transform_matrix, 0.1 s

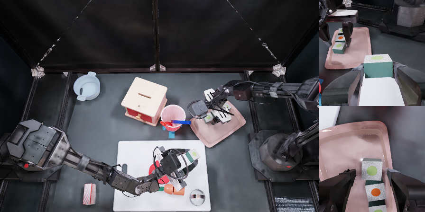R 169 -226 34, -8 15 -99, 92 40 -1, 50. L -31 -124 136, 48 -83 -26, -87 -50 -1, 36. Camera -230 -25 937, 45 2 -89, 0 -100 -2
right matrix: -0.391 0.918 -0.075 0.169 0.905 0.398 0.150 -0.226 0.168 -0.009 -0.986 0.034; gripper: 0.050
left matrix: 0.121 -0.867 0.483 -0.031 -0.234 -0.498 -0.835 -0.124 0.965 -0.012 -0.263 0.136; gripper: 0.036

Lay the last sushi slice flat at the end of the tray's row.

right matrix: -0.390 0.918 -0.073 0.170 0.905 0.397 0.152 -0.225 0.169 -0.007 -0.986 0.036; gripper: 0.051
left matrix: 0.120 -0.866 0.486 -0.031 -0.234 -0.500 -0.834 -0.124 0.965 -0.013 -0.262 0.136; gripper: 0.000
